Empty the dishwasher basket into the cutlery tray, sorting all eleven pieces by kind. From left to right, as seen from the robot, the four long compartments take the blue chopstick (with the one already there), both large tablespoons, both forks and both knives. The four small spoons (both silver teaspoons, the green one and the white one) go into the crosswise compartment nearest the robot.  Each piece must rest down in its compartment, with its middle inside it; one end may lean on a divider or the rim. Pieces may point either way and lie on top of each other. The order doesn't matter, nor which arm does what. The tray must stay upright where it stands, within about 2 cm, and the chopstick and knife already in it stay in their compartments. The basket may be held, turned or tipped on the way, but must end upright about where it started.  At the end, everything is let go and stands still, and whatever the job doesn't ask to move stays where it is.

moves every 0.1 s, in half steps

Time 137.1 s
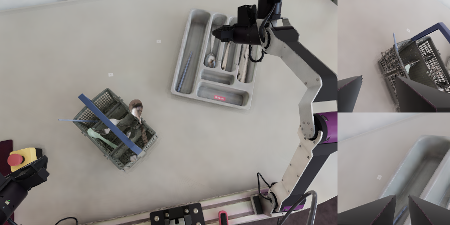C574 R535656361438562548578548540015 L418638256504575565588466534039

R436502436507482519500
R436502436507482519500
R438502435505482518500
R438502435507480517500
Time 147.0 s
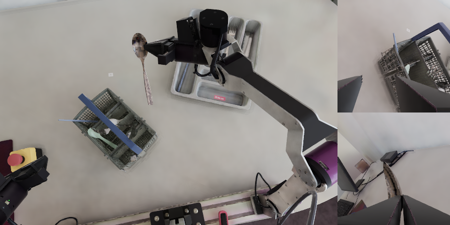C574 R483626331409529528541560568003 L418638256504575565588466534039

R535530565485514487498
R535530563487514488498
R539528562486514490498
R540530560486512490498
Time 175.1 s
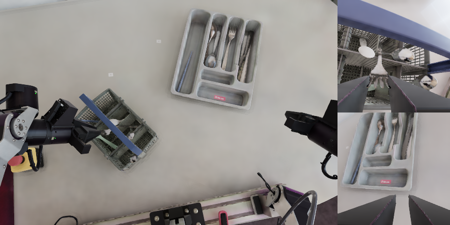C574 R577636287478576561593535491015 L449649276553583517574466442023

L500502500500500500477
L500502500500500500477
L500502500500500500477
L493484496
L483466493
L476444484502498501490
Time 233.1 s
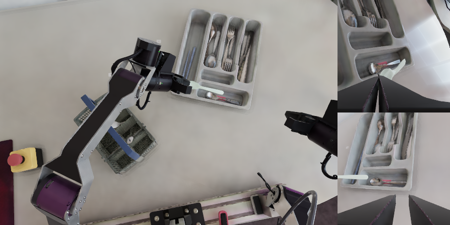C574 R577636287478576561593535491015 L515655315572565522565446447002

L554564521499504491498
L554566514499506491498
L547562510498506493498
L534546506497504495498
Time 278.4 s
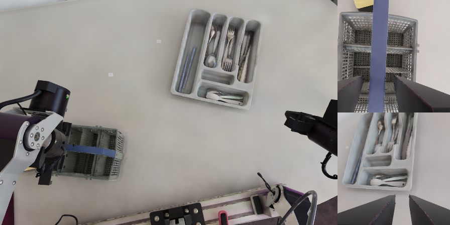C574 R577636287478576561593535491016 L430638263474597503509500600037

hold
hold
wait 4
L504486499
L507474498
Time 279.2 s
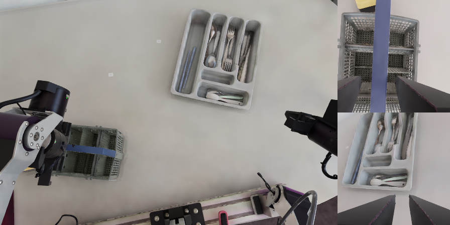C574 R577636287478576561593535491016 L430637263474597502509501600039

L511458505502500499500
L515450513506502500500
L500448521516508496500
L485450523521514492500
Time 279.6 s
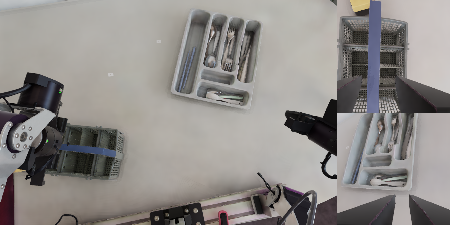C574 R577636287478576561593535491016 L431628265476597508514495599039

L458464508526518489500
L439472496530520492500
L428490474526518496500
L431502466523518499500
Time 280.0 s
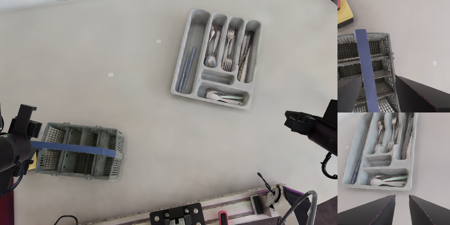C574 R577636287478576561593535491016 L421624265484595528530478593039

L433512459520518502500
L436518455520516504500
L439522452519514508500
L442524449519514512500
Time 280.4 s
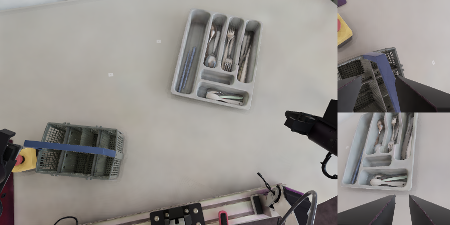C574 R577636287478576561593535491016 L409627258486590542546468583039

L447528448521514515500
L452528452518510516500
L467520465512504510500
L475518472510502509500
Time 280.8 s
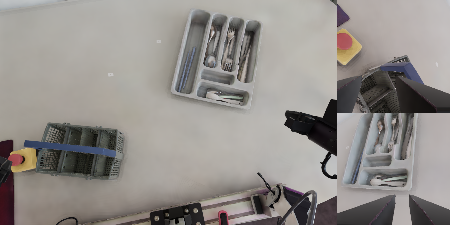C574 R577636287478576561593535491016 L401632250483583552557465575039

L476516476509504511500
L478518475507504511500
L483514480508502509500
L486510483506500506500
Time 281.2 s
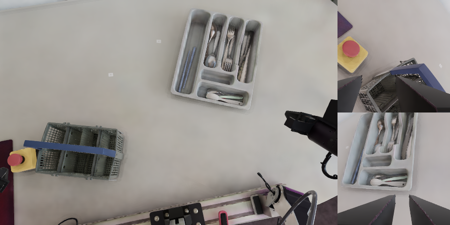C574 R577636287478576561593535491016 L398635247479580557562465571039

L490508486505500506500
L491508489505502506500
L490508491505502506500
L489510488505502506500
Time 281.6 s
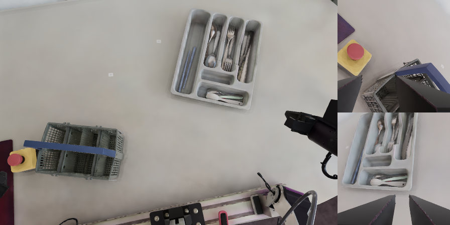C574 R577636287478576561593535491016 L396636245478577560564466568039

L490508491503502505500
L494504494
hold
hold
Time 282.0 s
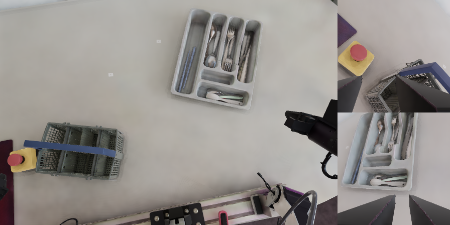C574 R577636287478576561593535491016 L395637244477577560565466568039

hold
hold
hold
hold
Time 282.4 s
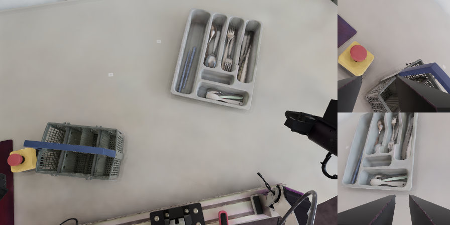C574 R577636287478576561593535491016 L395637244477576560565466568039

hold
hold
hold
hold
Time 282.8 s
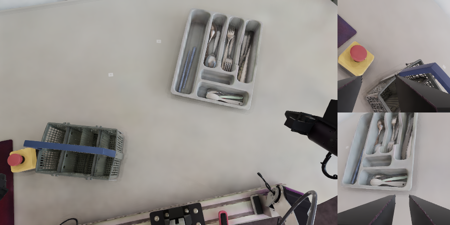C574 R577636287478576561593535491016 L395637244477576560565466568039

hold
hold
hold
hold
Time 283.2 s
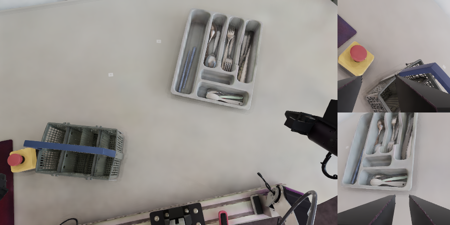C574 R577636287478576561593535491016 L395637244477576560565466568039

done
